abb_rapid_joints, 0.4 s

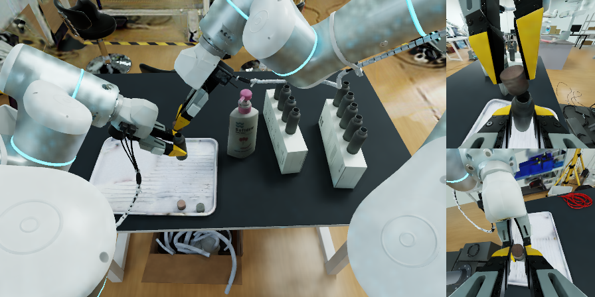R joints -140 50 5 123 -6 59 22, 625 134 245, -24 62 -75, 96 4 -27, 23. L joints 111 77 36 136 11 69 22, 614 134 165, 10 -77 -63, -99 -15 2, 33. Camera 125 32 757, 63 -1 -78, -1 -100 1
T_ROB_R: MoveAbsJ [-139.7,50.1,5.1,123.1,-6.0,58.8,21.6], vmax, fine, tool0;
T_ROB_R: g_MoveTo 23.0;
T_ROB_L: MoveAbsJ [111.1,77.3,35.6,136.1,10.8,68.8,21.7], vmax, fine, tool0;
T_ROB_L: g_MoveTo 32.8;

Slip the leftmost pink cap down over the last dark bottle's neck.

T_ROB_R: MoveAbsJ [-139.0,49.5,4.6,123.0,-6.8,59.5,21.7], vmax, fine, tool0;
T_ROB_R: g_MoveTo 6.7;
T_ROB_L: MoveAbsJ [111.0,77.3,35.6,135.9,10.8,68.8,21.5], vmax, fine, tool0;
T_ROB_L: g_MoveTo 13.9;
